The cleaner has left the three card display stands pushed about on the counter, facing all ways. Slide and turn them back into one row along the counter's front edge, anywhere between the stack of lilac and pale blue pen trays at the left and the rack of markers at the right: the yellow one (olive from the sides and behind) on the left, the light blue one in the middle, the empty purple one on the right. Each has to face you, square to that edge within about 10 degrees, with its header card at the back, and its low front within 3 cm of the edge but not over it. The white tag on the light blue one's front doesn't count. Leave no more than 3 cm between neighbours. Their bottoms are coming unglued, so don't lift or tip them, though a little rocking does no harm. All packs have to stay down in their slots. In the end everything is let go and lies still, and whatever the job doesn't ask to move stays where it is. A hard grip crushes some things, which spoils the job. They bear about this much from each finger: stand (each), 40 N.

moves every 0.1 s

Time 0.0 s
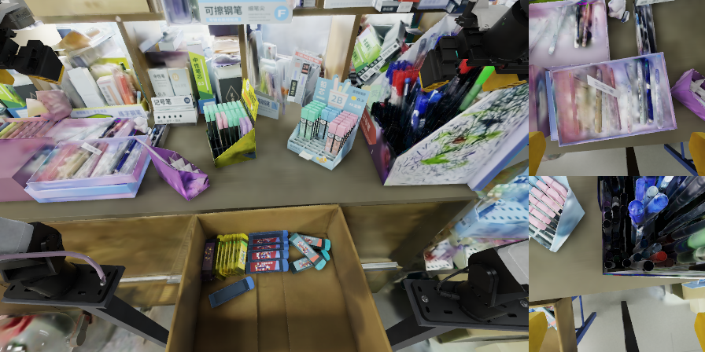C546 R585550351504589545600498494094 L384546360502588548600501495094

L501501498500497500460
L502502496500494499460
L508505493499488496479
L516505491500484494500
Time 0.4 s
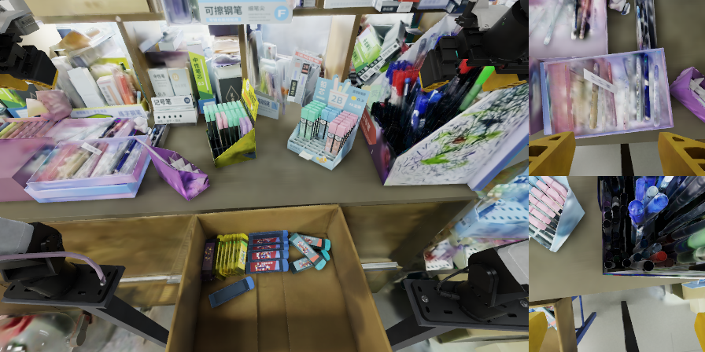C546 R585550351504589545600498494094 L386549359502590544600498500053

L526507487501479491500
L532510485501474489500
L538513483501471487500
L539515483501469486500
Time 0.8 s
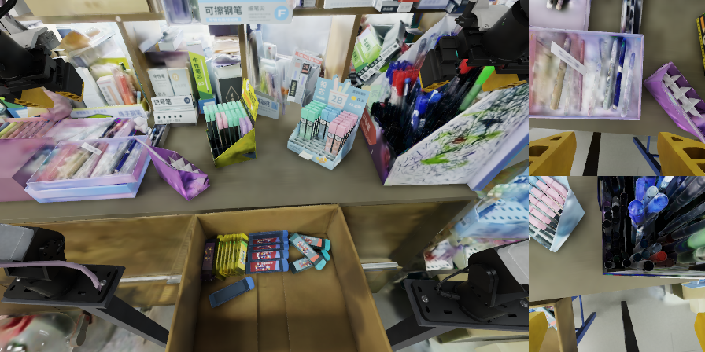C546 R585550351504589545600498494094 L399555353503591541598489517052

L540516482502469485500
L539516483503468485500
L540516483504469484500
L539516484505469483500
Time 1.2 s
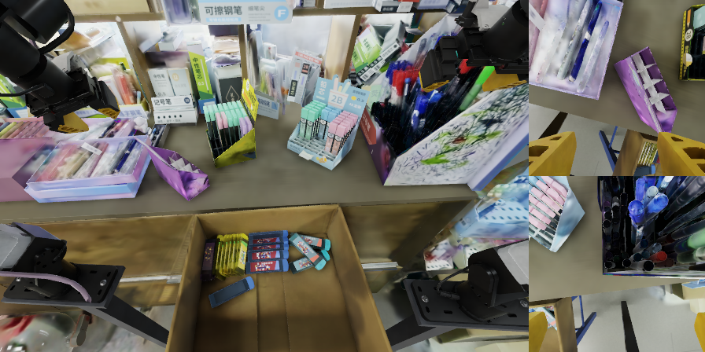C546 R585550351504589545600498494094 L416563347506591541590477538052

L539519484505469483500
L539521485504469483500
L536521486504471485500
L532520488504474487500
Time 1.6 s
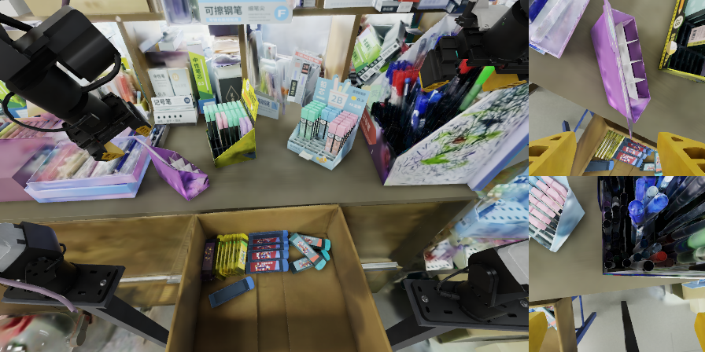C546 R585550351504589545600498494094 L431572340510589544575464555052

L524517492504479490500
L517513494504484493500
L508502498504489494500
L503493501504493495500
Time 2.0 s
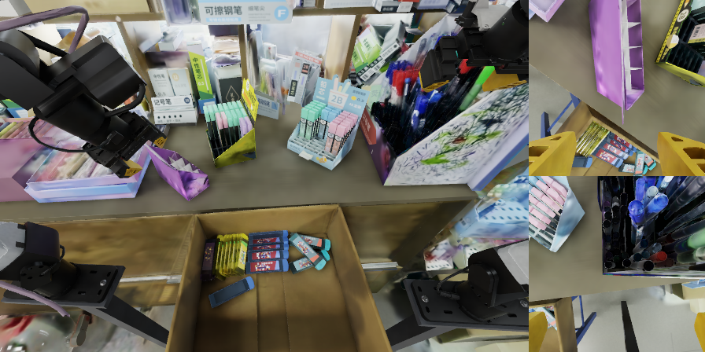C546 R585550351504589545600498494094 L437576337510588546565459564052

L501492503504496497500
L501492502504498498500
L501492502504499498500
L501492502504499498500
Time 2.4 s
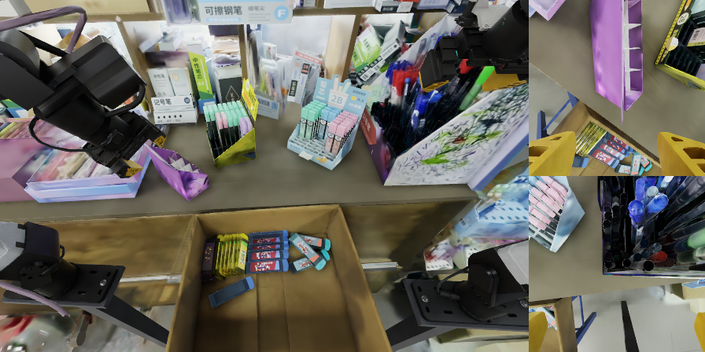C546 R585550351504589545600498494094 L437576337510588547563458565052

L501492502504499499500
L501492502504499499500
L501493503504499498500
L501493503503500498500
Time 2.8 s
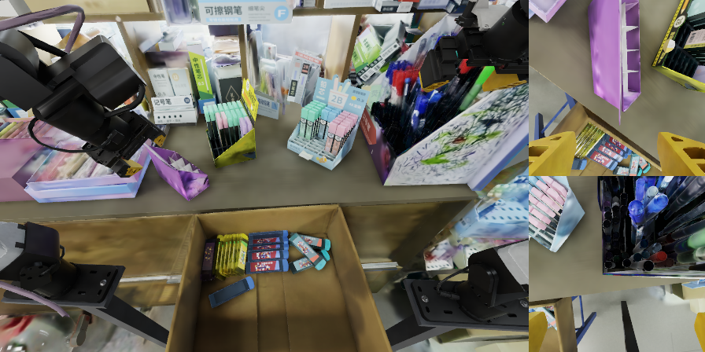C546 R585550351504589545600498494094 L437576337510587548563457565052

L501495502
L500497501
L501498500
L501498500
L501498500
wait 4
L501500503501499501500
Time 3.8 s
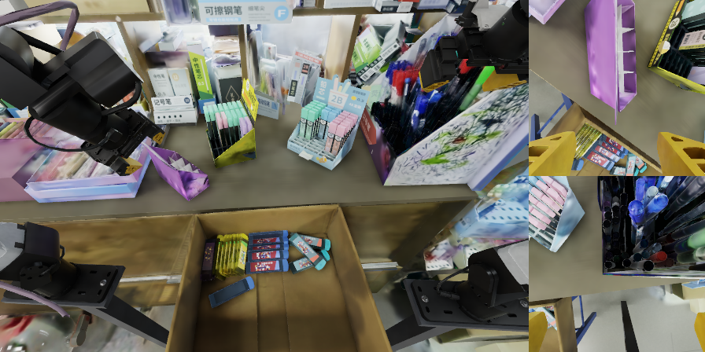C546 R585550351504589545600498494094 L437575338511586550562455564052

L501502505503499501500
L501509510505497503500
L499518512506496506500
L494530513505494510500
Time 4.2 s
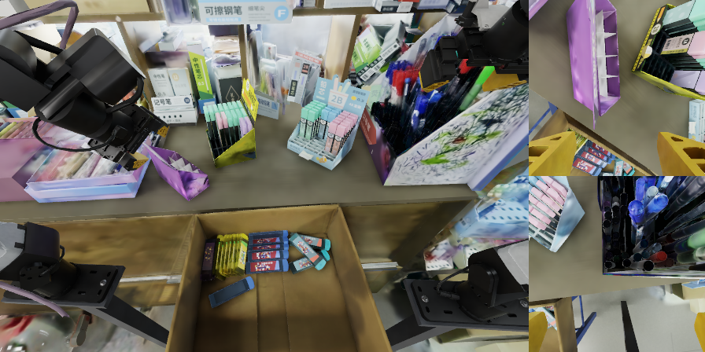C546 R585550351504589545600498494094 L439574341512581557560449561052

L490539514504493513500
L488539515504492513500
L486537516504491513500
L485532513503491512500
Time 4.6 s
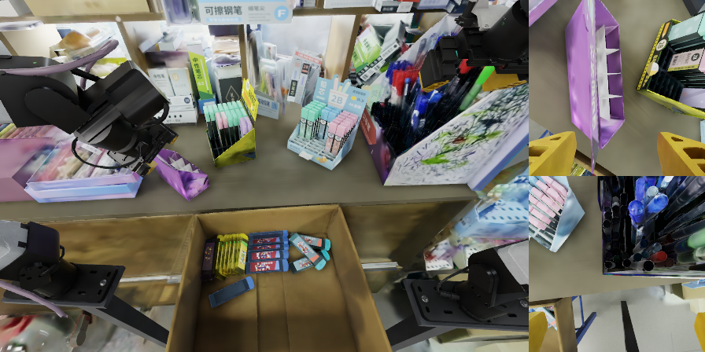C546 R585550351504589545600498494094 L439582346502578562562450561052

L484529511502492511500
L488523504500495508500
L492520499499497507500
L492517497498498506500
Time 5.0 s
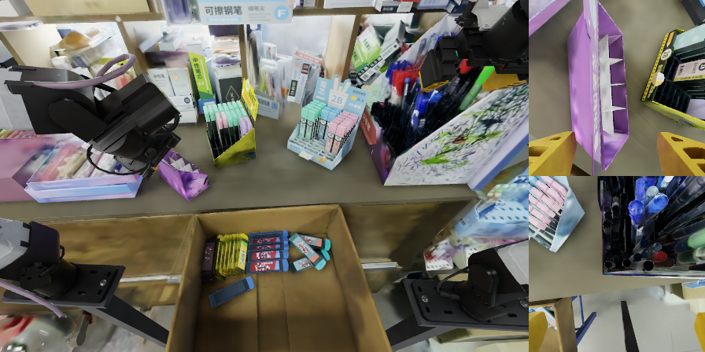C546 R585550351504589545600498494094 L439585348497577564562451561052

L492517498498497505500
L492516497498498505500
L492516497498498505500
L493516497497498504500
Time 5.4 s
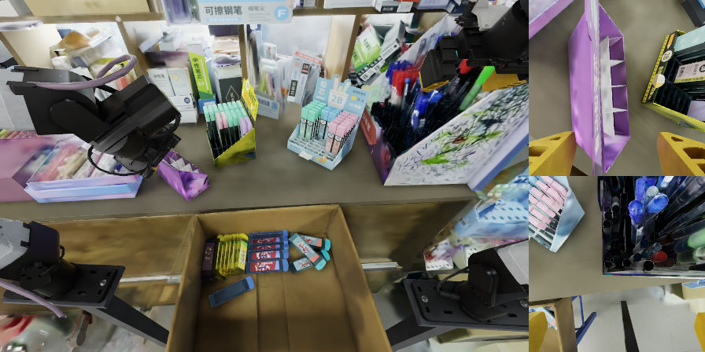C546 R585550351504589545600498494094 L438586348496577564563452561052

L493516497497498504500
L494513498498498503500
L496507499
L498503500
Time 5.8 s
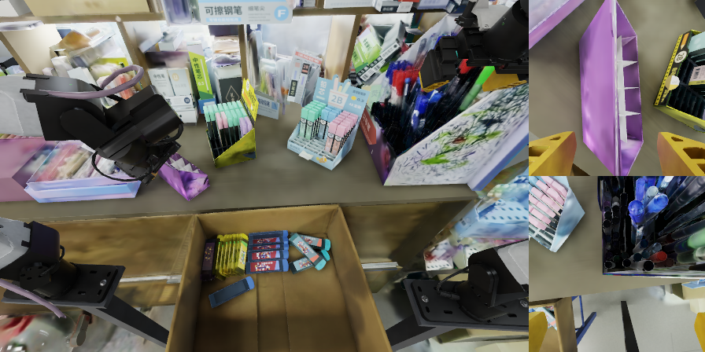C546 R585550351504589545600498494094 L437589347493578562563455563052

hold
hold
hold
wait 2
L500500500500500500460
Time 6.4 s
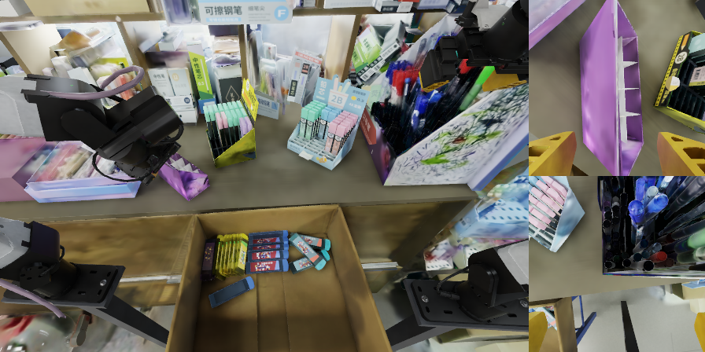C546 R585550351504589545600498494094 L437589347493578563563455563052

L500500500500500500460
L500500500500500500474
L500500500500500500492
hold
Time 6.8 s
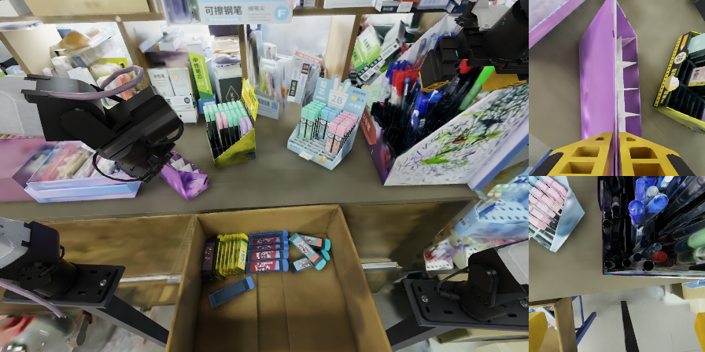C546 R585550351504589545600498494094 L437589347493578563563455563002

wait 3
L501497498500503500500
L502495497500505498500
L502495497500510499500
L502496496499514499500
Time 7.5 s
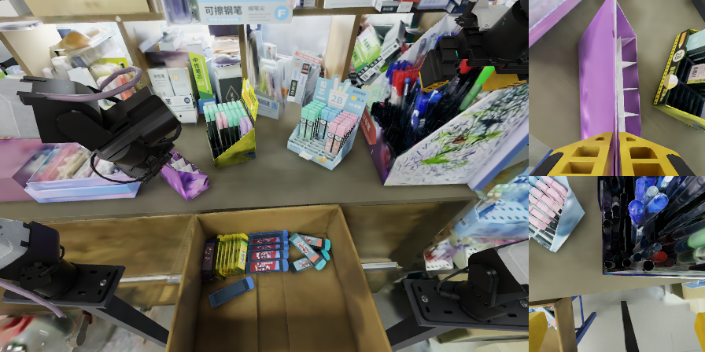C546 R585550351504589545600498494094 L437589347494577563564454562002

L500496496499520500500
L498496496499523500500
L496496496499526501500
L496496496499528501500
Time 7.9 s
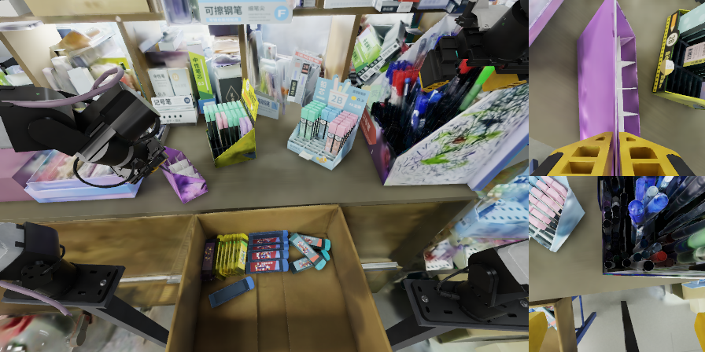C546 R585550351504589545600498494094 L435589347508577563574453548002

L498496497500529501500
L499496496501530501500
L500496496501531501500
L500495496501531500500
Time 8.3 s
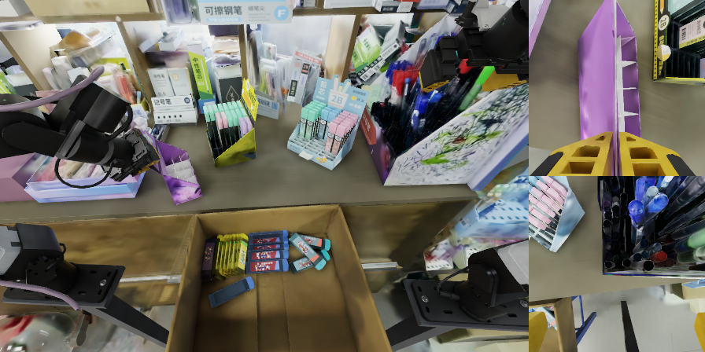C546 R585550351504589545600498494094 L431589347521577560583454530002

L502495497501531500500
L504495498501532500500
L505494499502532499500
L506493500502532498500
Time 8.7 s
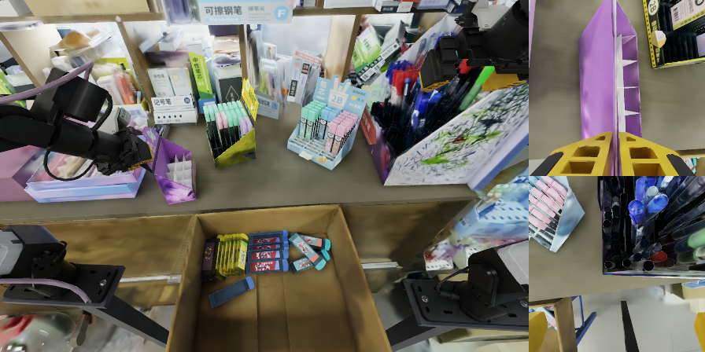C546 R585550351504589545600498494094 L428589349533578553588455512002

L505493500503532498500
L505492501504532498500
L505491502505532498500
L504489503505531498500
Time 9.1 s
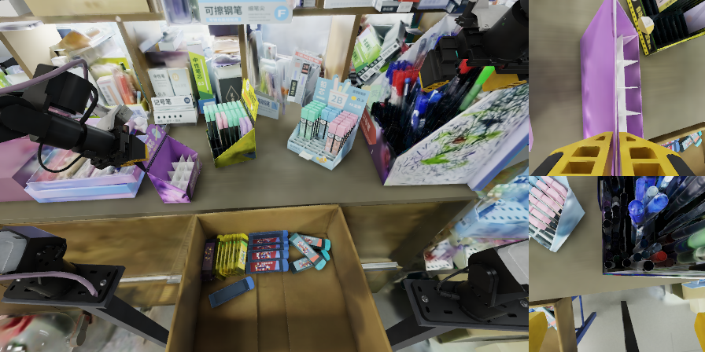C546 R585550351504589545600498494094 L425589351546578544588453491002

L503489503505531498500
L502489504506530498500
L503490506507530498500
L502490507507529498500
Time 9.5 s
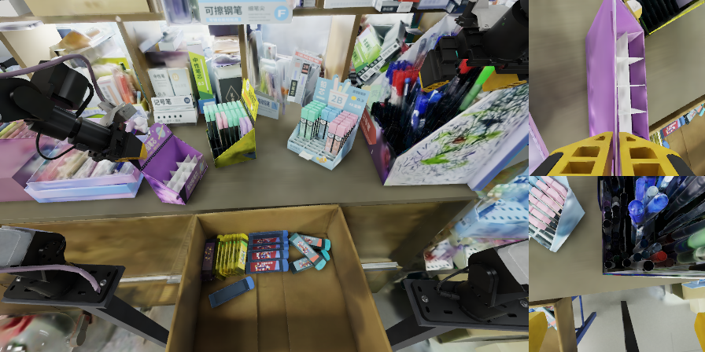C546 R585550351504589545600498494094 L423590353554578531584453472002

L503490508507529498500
L503490509508528498500
L505489511508529498500
L505489512509529497500
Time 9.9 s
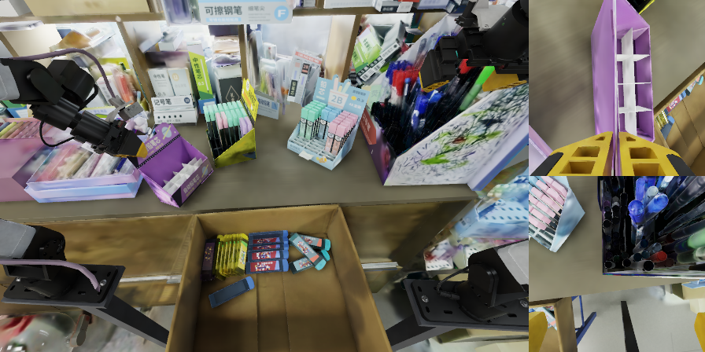C546 R585550351504589545600498494094 L423590355560579515575452454002

L508489513509529497500
L511488514509529496500
L514488515509528496500
L515488517510527495500
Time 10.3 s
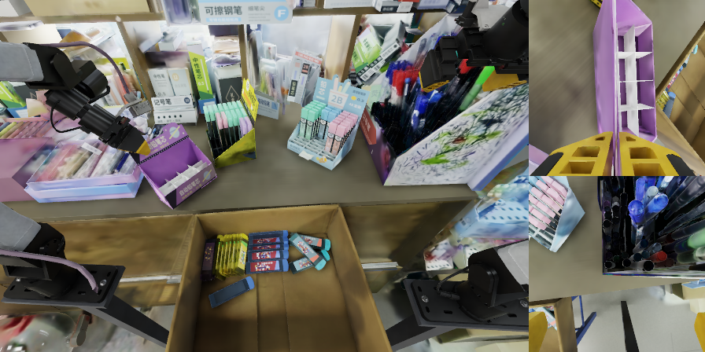C546 R585550351504589545600498494094 L424591358561579498561451438002

L515488516509524494500
L515488515509521494500
L514488513508517494500
L513488512507513494500
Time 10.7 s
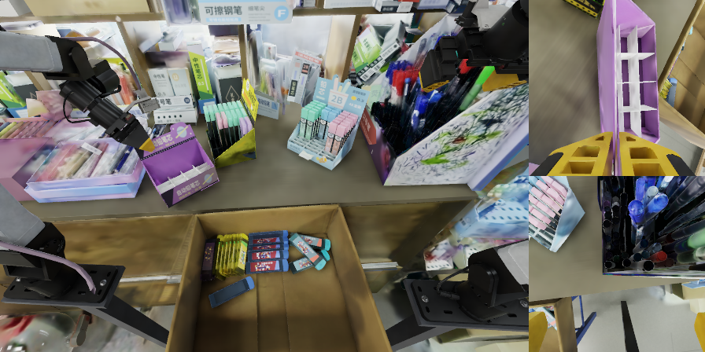C546 R585550351504589545600498494094 L425591361561579490551452429002

L507491509505507495500
L502495507503502496500
L501494505503501496500
L502494505502501496500
L503494504502501496500
L503494505502501496500
L503494504502501496500
L503494505502501496500
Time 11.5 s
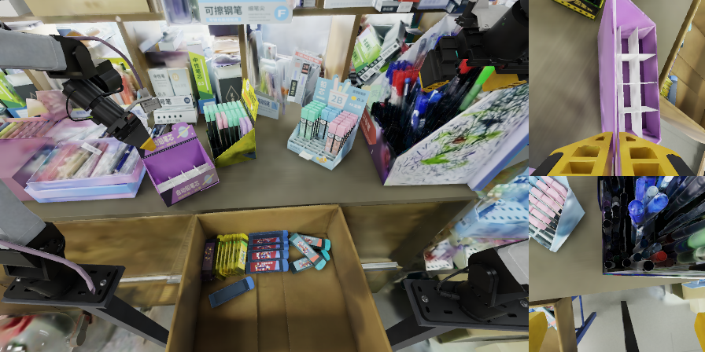C546 R585550351504589545600498494094 L426591362561579488547452426002

L503494505502501496500
L503495504502501497500
L503494503502501497500
L503494503502500497500
